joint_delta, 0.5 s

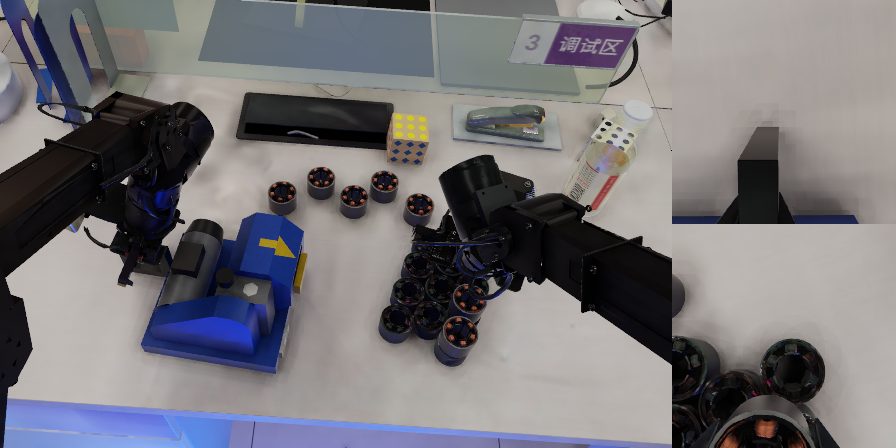R joints 19 99 68 -33 19 38, 400 -222 78, 46 -18 -87, -39 -92 -2, 43. L joints -20 127 110 -74 -19 -99, 421 213 60, 6 31 -95, 98 -19 0, 14. Camera 3 -2 715, 58 -5 -82, -3 -100 4

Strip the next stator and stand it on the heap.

R509496474508521521485 L494499496500533506486
